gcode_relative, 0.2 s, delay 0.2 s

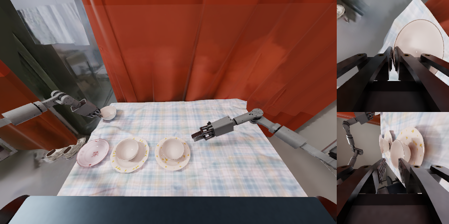R 401 -141 155, -15 89 -43, 7 -43 -90, 27. L 661 539 56, 41 -11 -91, 48 -82 31, 5. Base. Camera 59 2 696, 71 1 -71, 0 -100 -1

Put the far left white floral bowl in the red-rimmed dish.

T1 G91 G1 X0.0 Y0.0 Z0.0 A0.0 B0.0 C0.0 S27.8
T2 G91 G1 X-1.0 Y0.1 Z39.4 A-0.1 B0.1 C0.0 S0.0
